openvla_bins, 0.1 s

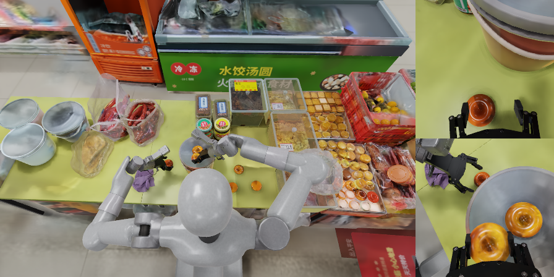R -57 101 1174, -59 25 77, 51 -62 59, 51. L -242 147 1327, 52 4 85, 56 74 -37, 69. Camera 1284, -1 -52 -85

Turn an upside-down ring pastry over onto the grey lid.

129 128 129 131 131 128 38 127 128 131 125 125 128 254
